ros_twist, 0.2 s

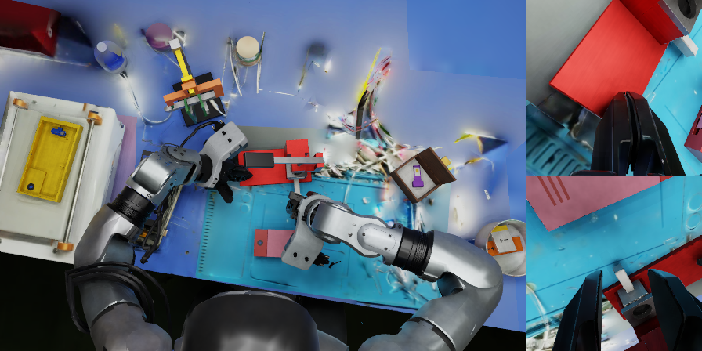R 215 -59 62, 15 21 -97, 33 91 25, 31. L 277 38 25, 4 -69 -72, -70 -54 47, 0. Camera 159 8 873, 14 0 -99, 4 -100 1

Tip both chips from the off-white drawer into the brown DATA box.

right_twist: {linear: {x: 0.020, y: 0.002, z: -0.005}, angular: {x: -0.22, y: -0.24, z: 0.30}}
right_gripper: {position: 0.030}
left_twist: {linear: {x: 0.003, y: 0.000, z: -0.001}, angular: {x: -0.01, y: -0.03, z: -0.01}}
left_gripper: {position: 0.000}
